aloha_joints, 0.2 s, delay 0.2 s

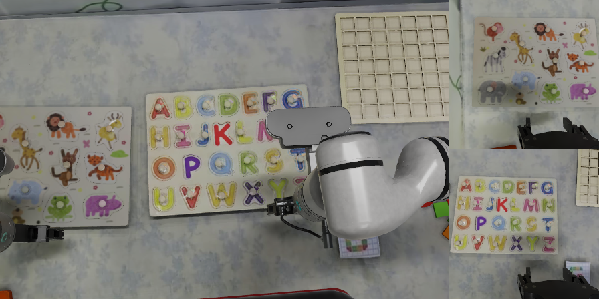R joints 61 93 -129 -116 -109 -102 273, 211 -110 123, 0 -1 -100, -1 -100 1, 64. L joints -14 -69 113 118 116 90 -221, 206 314 80, 0 0 -100, -6 -100 0, 64. Camera 158 11 867, 20 -2 -98, -8 -100 0
[-0.236, -1.199, 1.965, 2.064, 2.018, 1.574, -3.865, 1.00, 1.063, 1.618, -2.251, -2.017, -1.901, -1.788, 4.758, 1.00]

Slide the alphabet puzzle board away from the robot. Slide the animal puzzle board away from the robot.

[-0.166, -1.227, 2.010, 1.991, 2.085, 1.485, -3.774, 1.00, 1.129, 1.813, -2.363, -1.840, -2.034, -1.714, 4.786, 1.00]
